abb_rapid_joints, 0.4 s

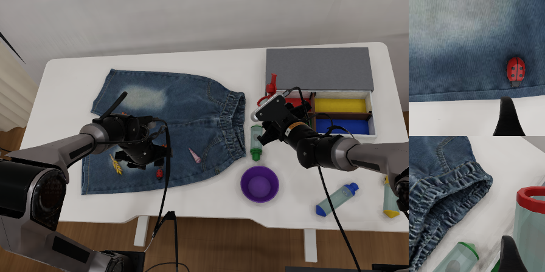R joints 37 110 -49 28 -24 -38, 392 -54 143, 73 33 -60, 57 -78 26, 35. L joints -9 99 -46 0 40 -14, 266 266 96, -2 -1 -100, 8 -100 1, 43. Camera 1 1 856, 41 15 -90, 5 -99 -14
T_ROB_R: MoveAbsJ [37.3,110.5,-48.6,28.4,-23.9,-37.6], vmax, fine, tool0;
T_ROB_R: g_MoveTo 34.8;
T_ROB_L: MoveAbsJ [-9.4,99.0,-45.6,0.5,39.7,-14.3], vmax, fine, tool0;
T_ROB_L: g_MoveTo 43.2;

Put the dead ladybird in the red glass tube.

T_ROB_R: MoveAbsJ [40.9,113.0,-44.7,19.7,-42.4,-12.7], vmax, fine, tool0;
T_ROB_R: g_MoveTo 0.0;
T_ROB_L: MoveAbsJ [-9.0,99.3,-45.6,0.7,38.3,-14.4], vmax, fine, tool0;
T_ROB_L: g_MoveTo 44.0;
